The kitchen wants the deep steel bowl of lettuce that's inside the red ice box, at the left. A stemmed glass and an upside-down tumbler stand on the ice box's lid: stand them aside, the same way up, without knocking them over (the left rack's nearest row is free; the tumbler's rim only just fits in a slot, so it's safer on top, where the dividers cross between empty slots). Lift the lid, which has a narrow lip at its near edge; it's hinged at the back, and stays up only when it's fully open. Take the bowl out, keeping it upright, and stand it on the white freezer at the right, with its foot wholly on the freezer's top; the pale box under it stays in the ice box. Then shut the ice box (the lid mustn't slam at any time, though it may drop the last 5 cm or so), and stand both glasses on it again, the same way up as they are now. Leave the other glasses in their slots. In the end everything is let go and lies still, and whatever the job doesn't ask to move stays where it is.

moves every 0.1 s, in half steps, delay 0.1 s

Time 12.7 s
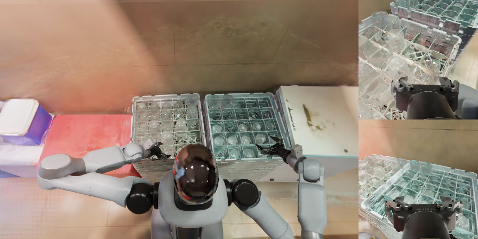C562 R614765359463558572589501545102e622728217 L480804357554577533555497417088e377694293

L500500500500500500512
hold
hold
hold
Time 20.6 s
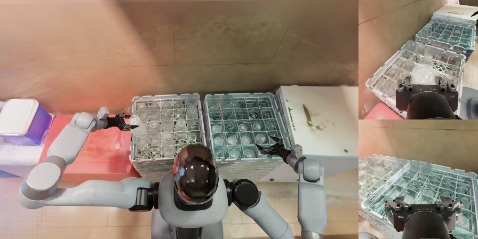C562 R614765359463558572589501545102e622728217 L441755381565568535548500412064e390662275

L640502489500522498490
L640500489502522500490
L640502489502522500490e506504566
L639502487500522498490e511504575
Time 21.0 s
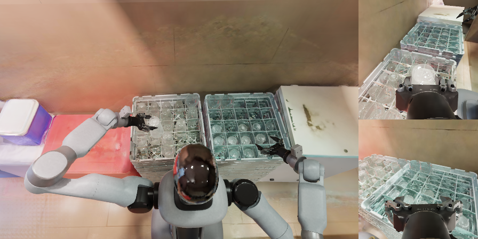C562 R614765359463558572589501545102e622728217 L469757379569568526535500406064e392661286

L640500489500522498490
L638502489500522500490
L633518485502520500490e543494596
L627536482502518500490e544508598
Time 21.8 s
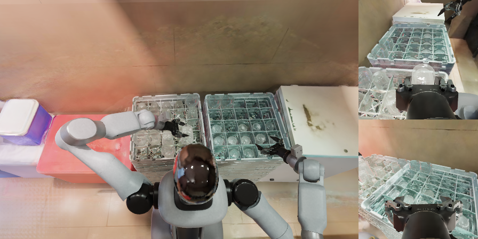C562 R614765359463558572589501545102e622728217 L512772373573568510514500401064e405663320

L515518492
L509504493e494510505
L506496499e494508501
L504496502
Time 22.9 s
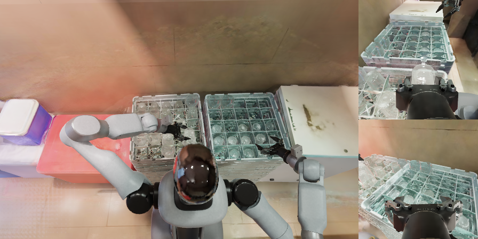C562 R614765359463558572589501545102e622728217 L515777372573567510513500401064e406666325

hold
L504506498
L504514498
L504520496
L504520496
L504518496
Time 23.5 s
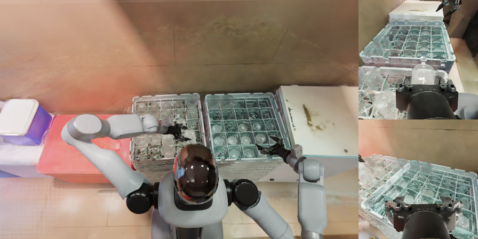C562 R614765359463558572589501545102e622728217 L516779371574567510514500401064e406667326

L504518496
L502512498500500500526
L500506498500500500526
L500502500500500500523
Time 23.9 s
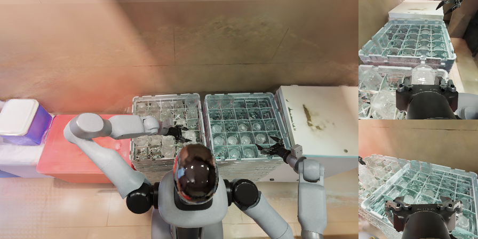C562 R614765359463558572589501545102e622728217 L516782371574567510514500401074e407668328

L498504498500500502507
L498504498
L498504496
L498504496
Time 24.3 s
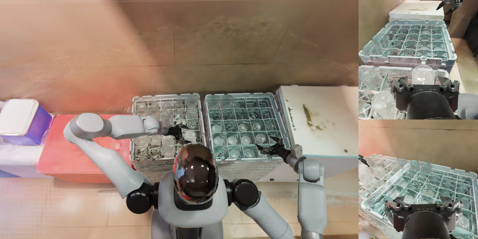C562 R614765359463558572589501545102e622728217 L517782371574567511514500401089e407668328

L498504496
L498504498
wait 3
L485490495
L471478495
L447458493
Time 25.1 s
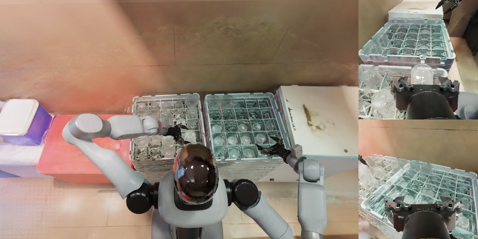C562 R614765359463558572589501545102e622728217 L514781370573567510513500401089e405667325

L429446489
L404462487500492500500
L388486483500488502500e418532381
L379506479500484504500e420552375
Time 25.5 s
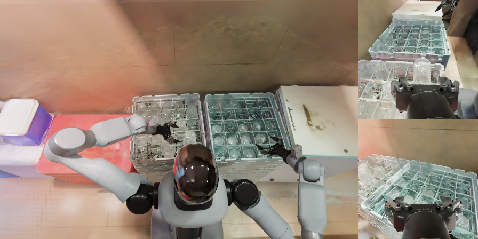C562 R614765359463558572589501545102e622728217 L497773368572568512516501401089e394666307

L380510481502484504500
L379514479500484502500
L378516482500482502500
L374518484500482504500e495504404
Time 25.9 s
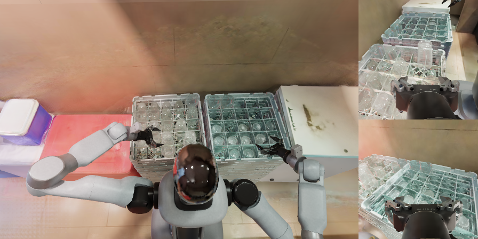C562 R614765359463558572589501545102e622728217 L471775364568571521526503404089e383674282

L372518484503482506500e515478426
L370518484503482506500
L368520483501482506500
L368524481501482508500
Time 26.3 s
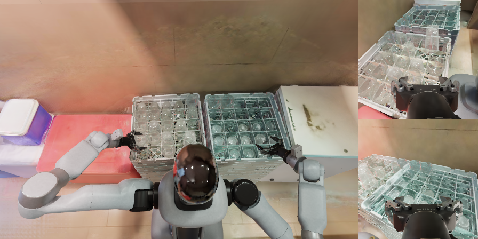C562 R614765359463558572589501545102e622728217 L445778361562572530538506408089e385669267

L367528479501482508500
L373536472501482510500
L376544468501482514500
L388556461502482516500
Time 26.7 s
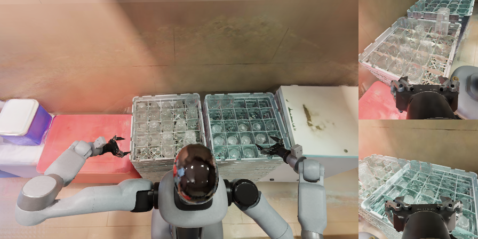C562 R614765359463558572589501545102e622728217 L419785355553576538548510413089e389664263

L395566454502484518500
L412580444500484520505
L426590441500484522505
L451600434498488522506
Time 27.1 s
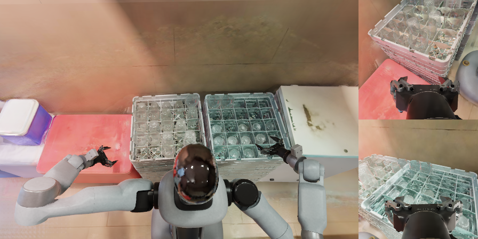C562 R614765359463558572589501545102e622728217 L398799346535582545556520420091e389664264

L467604431498490522500
L475610432502490524500
L480614434504490526500
L486612443513496527500e455584530
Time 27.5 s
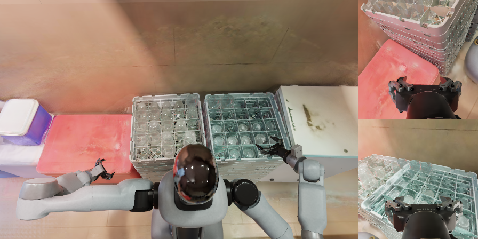C562 R614765359463558572589501545102e622728217 L388821333514586549557533425095e384672267

L486610455523500528500e451612531
L487600467527502528505
L488588477531504525505
L489572489532508523500
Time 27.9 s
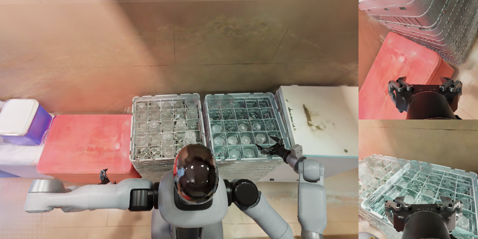C562 R614765359463558572589501545102e622728217 L384841327497576565547558434098e375694271

L487564493530510523500
L488554503532510521500
L490550505532512519500
L489546507532512521500
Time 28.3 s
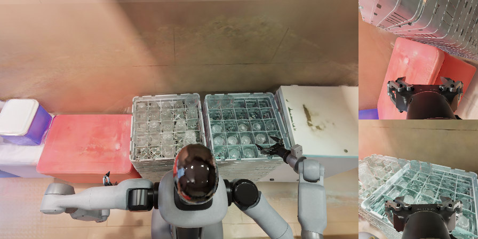C562 R614765359463558572589501545102e622728217 L383852328492556582532580448100e373721272

L487544509532512521500
L491546511532512521500
L489546511534512521500e549624469
L489544511534512521500e563624462
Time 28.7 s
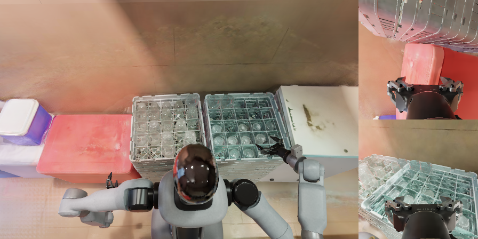C562 R614765359463558572589501545102e622728217 L383860331494533594516594468100e380746270

L481542512534510523500
L483534510526508520500
L485526508517506514500
L478510500509500509500
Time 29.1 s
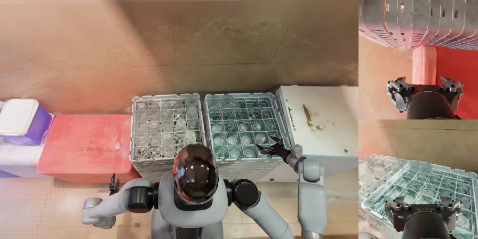C562 R614765359463558572589501545102e622728217 L384868333500511599503599489100e393769263

L482502498
L494500499
hold
hold
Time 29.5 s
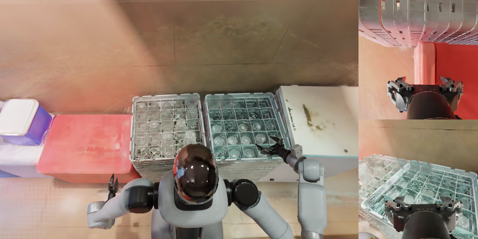C562 R614765359463558572589501545102e622728217 L381868333499509600500600491100e398773260

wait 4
L501504514
L499508530
L499504536
L499500528
L500498522e503500488
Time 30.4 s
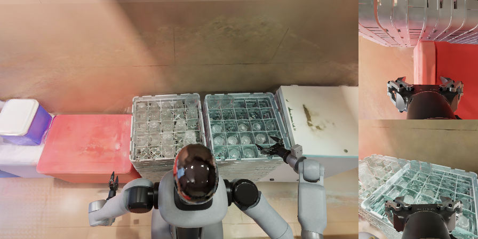C562 R614765359463558572589501545102e622728217 L381870338499509600500600491100e398774262

L498494520e502498484
L493492513
L501490512
L501482508
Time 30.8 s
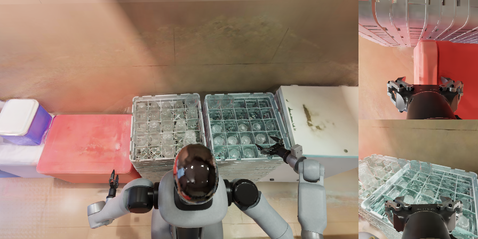C562 R614765359463558572589501545102e622728217 L381869341499509600500600491100e398774260

L499472506504500500500
L499464506506500499500e490482477
L499462506506500499500e491480473
L497446506512500499500
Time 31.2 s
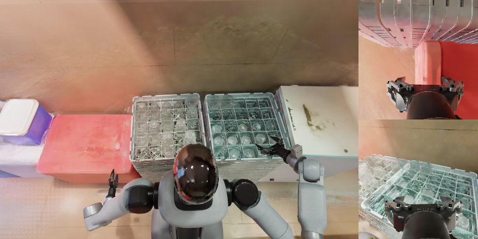C562 R614765359463558572589501545102e622728217 L381865341499509600500600491101e396770257

L499440506514500501500
L499430508516500500500
L497428510518500500500
L497422512518500500500e493476469
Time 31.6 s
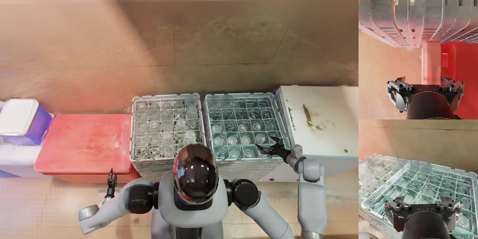C562 R614765359463558572589501545102e622728217 L381856341500503600500600497102e393765254

L498418516518500498500e492472463
L496414520516498498500
L496412524514498501500
L497410530510500499500
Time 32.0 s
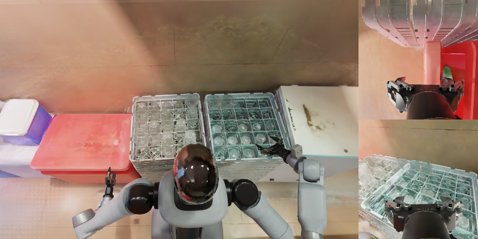C562 R614765359463558572589501545102e622728217 L381844341499496600500600504102e390759249

L497408534510500499500e476444480
L498408540506500499500e478438480
L496406547504498500500
L497402553502500500500
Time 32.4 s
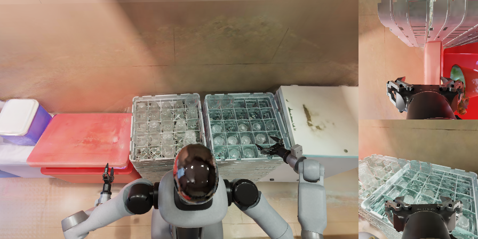C562 R614765359463558572589501545102e622728217 L381831345499497600500600503102e385746247

L497402557502500500500
L500402562500502502500e467412533
L502404566498502502500e469406549
L501402570498500500500
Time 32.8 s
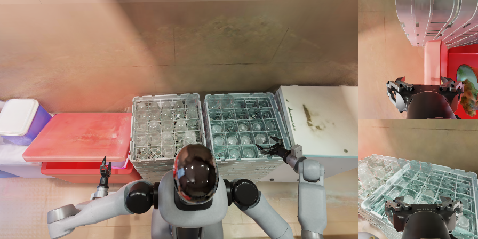C562 R614765359463558572589501545102e622728217 L381817351499503600500600497102e377728256

L503402574498500500500
L510410579494502501500
L518424579488506501500e529388654
L513420573486504499500e541382594
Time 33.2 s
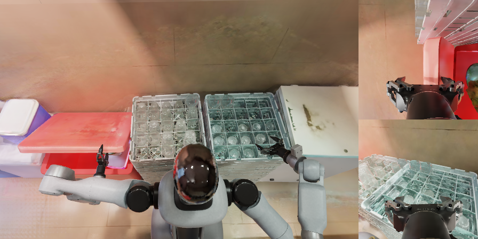C562 R614765359463558572589501545102e622728217 L379801364497510599500600490102e375704290

L512420579486504499500
L512416587486504499500
L511420589484502502500e559380524
L509420598484502502500e560386500
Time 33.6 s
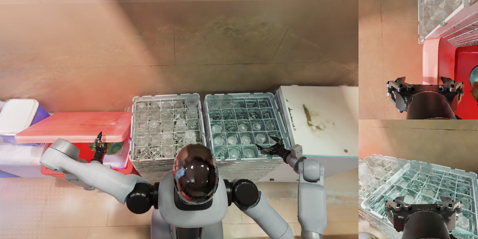C562 R614765359463558572589501545102e622728217 L380788379498524597501597476102e386680307

L508420600484502500500
L506422606484504502494
L507424612484504502494
L505430616482502502486
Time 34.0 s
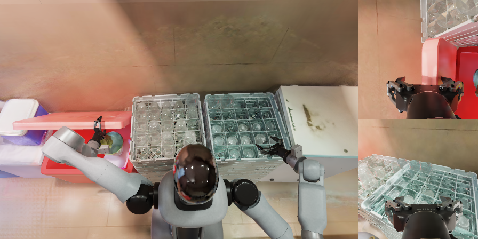C562 R614765359463558572589501545102e622728217 L380776397499540592501592460100e399661309

L505432618482502502488e555452507
L504438620484504502482e539472506
L502440620486502501488
L501448614488502503485
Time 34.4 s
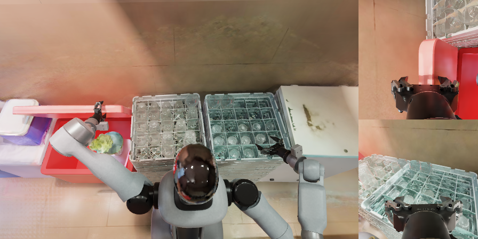C562 R614765359463558572589501545102e622728217 L380768419499555584502584445084e410653313

L502456608488502503490
L501464598490502501487e507516529
L501468592492502503491e499522528
L498474581492500501491
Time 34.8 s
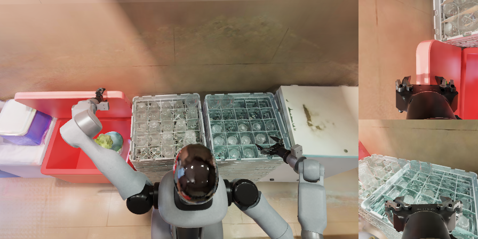C562 R614765359463558572589501545102e622728217 L381762438500564577501577436070e415654321

L497478575492500501494
L496480567494500501494
L496482561496500502500
L497486553496500502495
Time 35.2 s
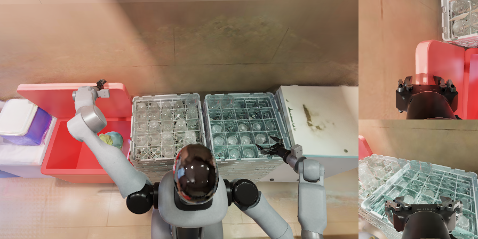C562 R614765359463558572589501545102e622728217 L381761451500569572501572431062e416660328

L500488546496500500500
L501490528e495516511
L499492512e494506501
hold
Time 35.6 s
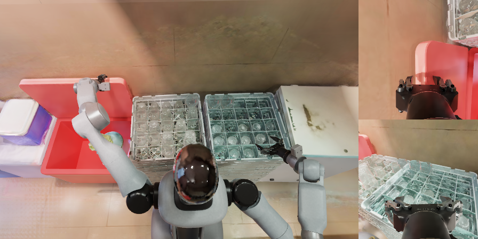C562 R614765359463558572589501545102e622728217 L381759458500571571501571429058e416664333

hold
hold
hold
L499486486
L499472472
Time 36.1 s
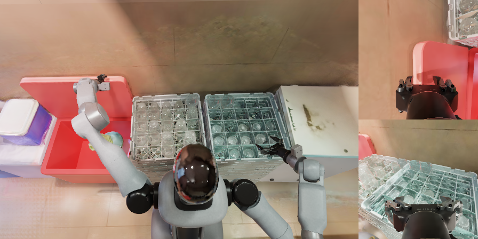C562 R614765359463558572589501545102e622728217 L381758458500571571501571429058e416663332

L499506448494494499500
L499552428488486497500
L500598422483480496495
L503614429483478496495e484512498
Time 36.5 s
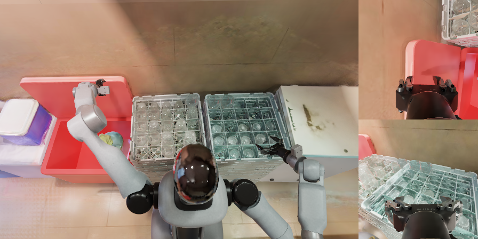C562 R614765359463558572589501545102e622728217 L379762447495574567507568427058e416659328

L505626429482478496494e478522504
L507622431483478494500
L505620431483478494495
L503620431483478494500
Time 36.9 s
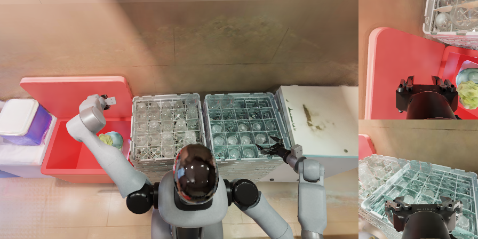C562 R614765359463558572589501545102e622728217 L378786433486581557522558422052e413663329

L501620432483476494494e475546516
L502618434483476496500e471552517
L504616433483478496495
L504616435483478494500
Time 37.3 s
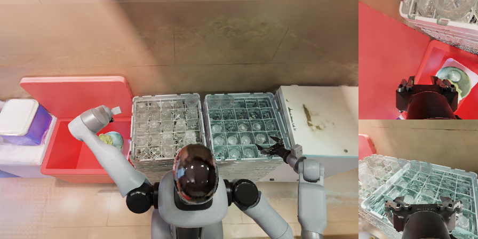C562 R614765359463558572589501545102e622728217 L378811419480588543538548421046e409673334

L500616436483476494495
L496614438485476495500e476574518
L498612440486476497494e475580514
L498614438485476495500
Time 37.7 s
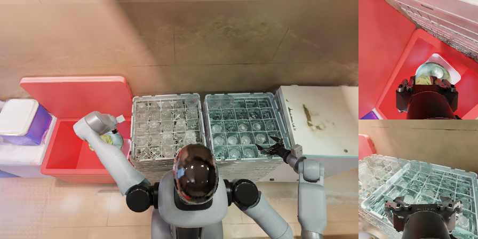C562 R614765359463558572589501545102e622728217 L377836405477593528553536424041e406687339

L500612442485478495495
L494612440485478495500
L497604446486480497495
L496594454488480497500
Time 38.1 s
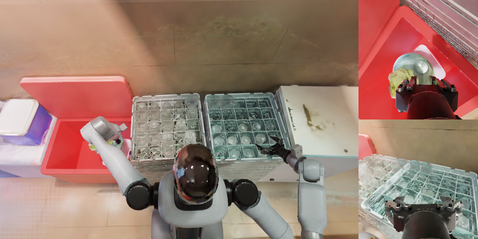C562 R614765359463558572589501545102e622728217 L377860390477596513567526430036e404705343

L499568470492486497500e494564499
L494546480494492501500e493546493
L498520496
L502506500
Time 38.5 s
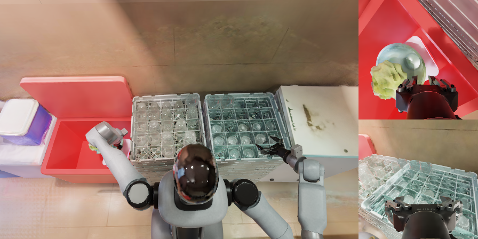C562 R614765359463558572589501545102e622728217 L376873383477597505573521435033e404717343

L503498506
L500498504
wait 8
L498506496500508500500
L493510493500516502500
L484518477496528504500
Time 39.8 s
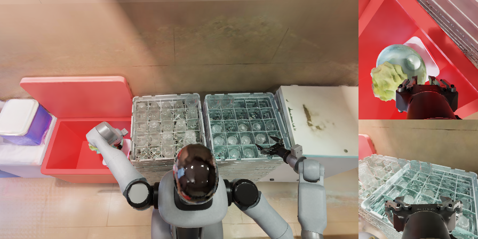C562 R614765359463558572589501545102e622728217 L376873384477597507571521433033e404718343

L479524470494538505500
L477536472494534505500
L478544478496528502500
L481548494498514502500
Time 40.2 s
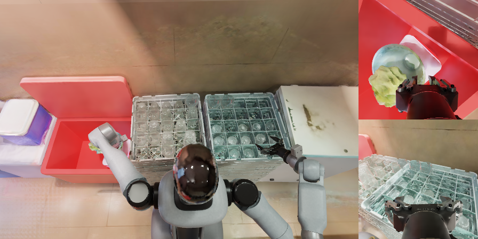C562 R614765359463558572589501545102e622728217 L372879380477597510552521417033e406722344

L478548502
L489546509
L487540509
L491524507
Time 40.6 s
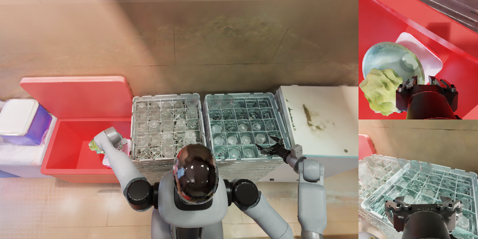C562 R614765359463558572589501545102e622728217 L369889379476597509549520415033e408732344

L495510507
L498504504500500500467
L502504498500500500467
L502504498500500500479
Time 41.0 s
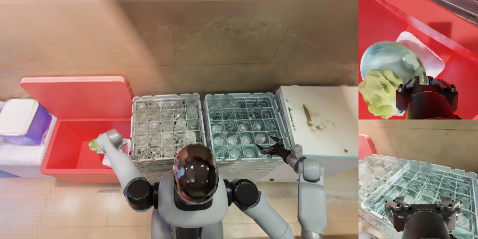C562 R614765359463558572589501545102e622728217 L368891380476597510549521415016e409736344

L502502500500500498489
L502502500500500498489
L502502500500502500489
hold
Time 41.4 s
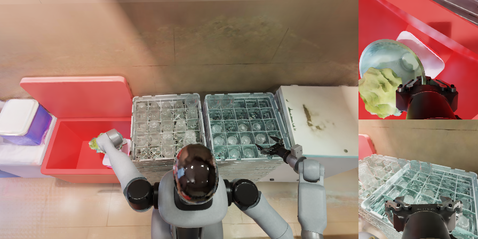C562 R614765359463558572589501545102e622728217 L368891380476597509549520415011e409736344

hold
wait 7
L502484502506500501490
L500468504513500505490
Re504468498 L496450502515498509490
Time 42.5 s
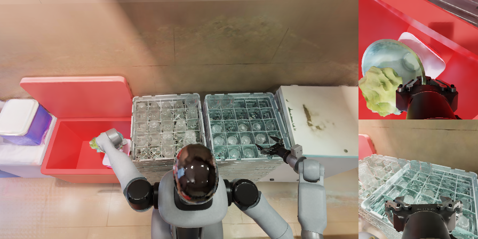C562 R614765359463558572589501545102e622727217 L368889381475596513548524416011e408733344

Re506458497 L493446495515498511490
R502504498 L486424501513504509490
L482406504511506505490
L473386511506510503490
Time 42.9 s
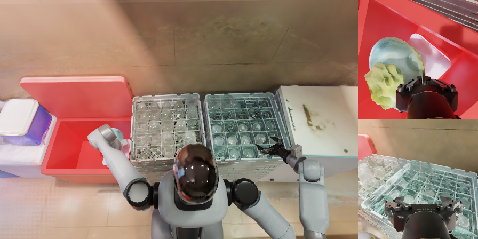C562 R614766359463558572589501545102e622722217 L367876383469592523544535418010e403719342

Re504468500 L471378509502514500490
R485498511502494496500e515460511 L469374511500512500490e465390449
R472502519501488490500 L471374509500512502490e468396441
R443498538506476481500 L479374510502510500490
